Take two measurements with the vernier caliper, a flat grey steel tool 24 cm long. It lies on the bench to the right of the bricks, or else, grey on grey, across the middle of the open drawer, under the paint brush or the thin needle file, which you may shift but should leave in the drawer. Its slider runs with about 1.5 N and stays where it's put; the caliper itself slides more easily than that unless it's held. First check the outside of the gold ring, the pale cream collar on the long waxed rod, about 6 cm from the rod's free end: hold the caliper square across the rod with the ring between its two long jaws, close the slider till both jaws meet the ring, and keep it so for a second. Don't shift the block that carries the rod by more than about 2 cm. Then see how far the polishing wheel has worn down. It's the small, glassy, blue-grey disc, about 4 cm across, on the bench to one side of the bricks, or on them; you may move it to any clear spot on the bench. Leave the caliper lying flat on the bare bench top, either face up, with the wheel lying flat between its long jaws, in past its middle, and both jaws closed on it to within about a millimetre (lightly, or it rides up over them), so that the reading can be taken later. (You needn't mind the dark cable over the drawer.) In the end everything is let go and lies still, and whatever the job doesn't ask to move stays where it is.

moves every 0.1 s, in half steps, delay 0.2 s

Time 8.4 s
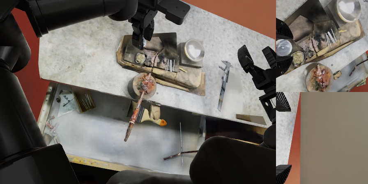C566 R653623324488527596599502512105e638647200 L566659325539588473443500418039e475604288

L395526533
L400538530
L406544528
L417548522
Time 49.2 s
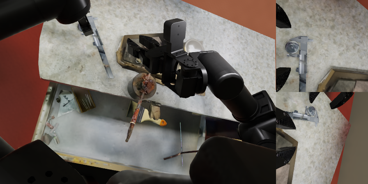C566 R559654323472571565592501539037e650623251 L519666340532594514539500408084e452606274

hold
hold
hold
hold
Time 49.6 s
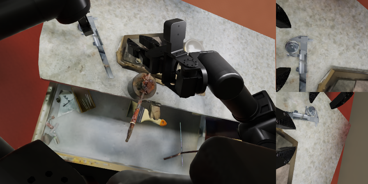C566 R559654323472571565592501539037e650623251 L519666339532594514539500408084e452606274

hold
hold
hold
hold
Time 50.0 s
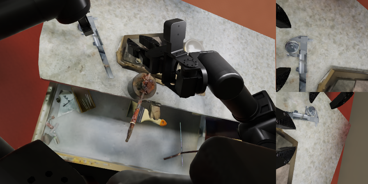C566 R559654323472571565592501539037e650623251 L519666339532594514539500408084e452606274

hold
hold
hold
hold
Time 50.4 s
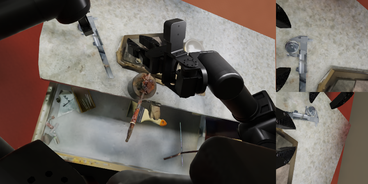C566 R559654323472571565592501539037e650623251 L519666339532594514539500408084e452606274

done
